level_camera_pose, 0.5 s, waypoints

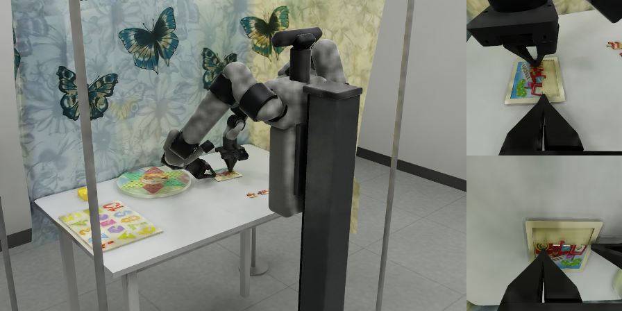R -12 801 2037, 0 100 0, -86 1 -50, 0. L -77 802 1982, 72 55 42, 46 6 -88, 0. Camera 818, 0 34 94, 100 0 0
R497700759500600500414501450000 L481700745572555542546506412000

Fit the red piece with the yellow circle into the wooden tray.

R496701761500600499414500449000 L481706742572557539547501412000
